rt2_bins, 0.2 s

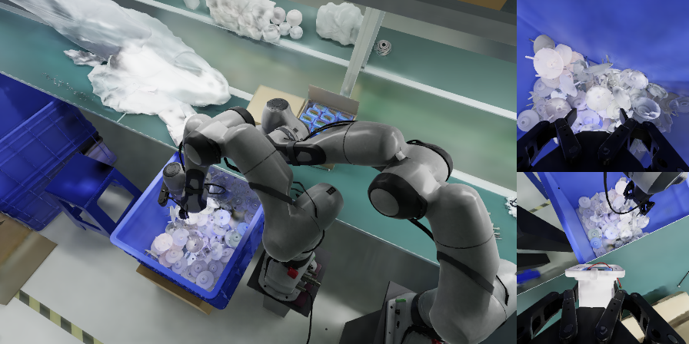R 268 459 472, -8 7 -99, 43 90 2, 64. L 55 749 198, -1 0 -100, 92 38 0, 88. Camera -329 188 1528, 46 23 -86, 45 -89 0

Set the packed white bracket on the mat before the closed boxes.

0 129 129 127 128 128 128 186 128 128 124 128 128 128 0
